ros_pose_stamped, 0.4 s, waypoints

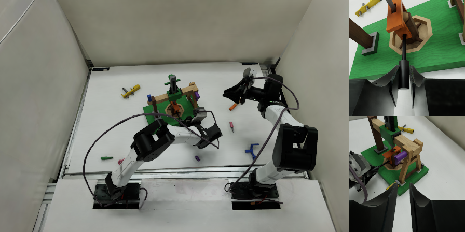R 378 -195 236, 39 92 -7, 92 -39 0, 18. L 333 3 66, 89 40 -19, 31 -87 -39, 16. Camera -191 23 964, 53 2 -85, -1 -100 -3
right_pose: {position: {x: 0.3782, y: -0.1946, z: 0.2360}, orientation: {x: -0.611, y: -0.405, z: -0.568, w: 0.375}}
right_gripper: {position: 0.0180}
left_pose: {position: {x: 0.3331, y: 0.0034, z: 0.0658}, orientation: {x: -0.771, y: -0.005, z: -0.581, w: 0.258}}
left_gripper: {position: 0.0156}

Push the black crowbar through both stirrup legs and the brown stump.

right_pose: {position: {x: 0.3781, y: -0.1946, z: 0.2362}, orientation: {x: -0.610, y: -0.406, z: -0.568, w: 0.375}}
left_pose: {position: {x: 0.3612, y: 0.0124, z: 0.0643}, orientation: {x: -0.772, y: -0.009, z: -0.584, w: 0.251}}
left_gripper: {position: 0.0000}
